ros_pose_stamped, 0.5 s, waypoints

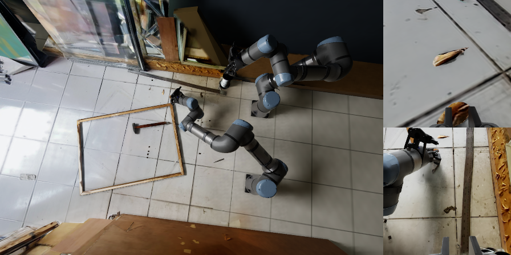R 372 -370 420, 45 -1 -89, -2 -100 0, 22. L 745 -304 17, 63 -35 -70, -49 -87 0, 19. Camera 505 205 1368, 3 -20 -98, -99 -14 0
right_pose: {position: {x: 0.3718, y: -0.3698, z: 0.4201}, orientation: {x: 0.973, y: -0.009, z: 0.229, w: 0.003}}
right_gripper: {position: 0.0221}
left_pose: {position: {x: 0.7452, y: -0.3043, z: 0.0170}, orientation: {x: 0.891, y: -0.233, z: 0.378, w: 0.099}}
left_gripper: {position: 0.0191}

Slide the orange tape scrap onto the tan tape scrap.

right_pose: {position: {x: 0.3714, y: -0.3699, z: 0.4198}, orientation: {x: 0.973, y: -0.009, z: 0.230, w: 0.003}}
left_pose: {position: {x: 0.7781, y: -0.3217, z: 0.0150}, orientation: {x: 0.891, y: -0.227, z: 0.380, w: 0.097}}
left_gripper: {position: 0.0192}
